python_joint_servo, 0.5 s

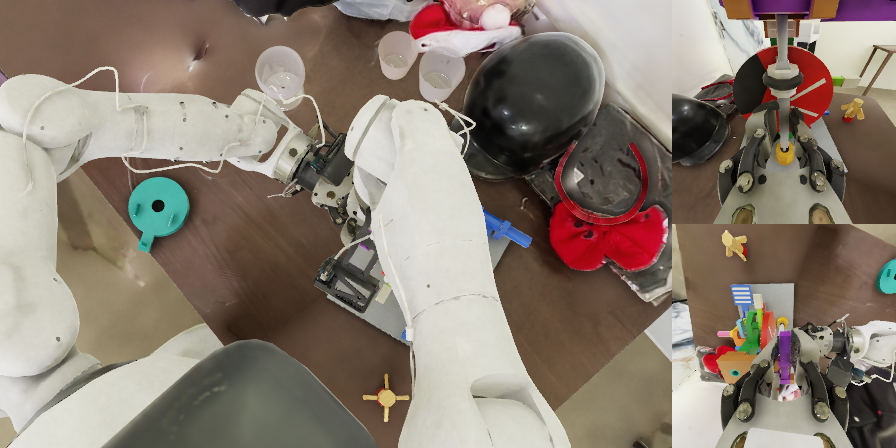R joints 43 -110 -46 -64 -103 -40 -74, 346 77 255, -25 -9 -97, -23 97 -3, 14. L joints 35 -43 -1 -74 55 -33 50, 404 83 147, 19 -98 2, -98 -19 0, 14. Camera 203 -3 1264, 13 12 -98, 69 -72 0
right.servo_j([0.742, -1.914, -0.796, -1.123, -1.796, -0.705, -1.298])
right.gripper.move(0.014)
left.servo_j([0.613, -0.759, -0.014, -1.293, 0.959, -0.570, 0.873])
left.gripper.move(0.014)

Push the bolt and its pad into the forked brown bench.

right.servo_j([0.739, -1.911, -0.796, -1.120, -1.802, -0.706, -1.297])
right.gripper.move(0.029)
left.servo_j([0.613, -0.759, -0.014, -1.294, 0.961, -0.570, 0.873])
left.gripper.move(0.029)
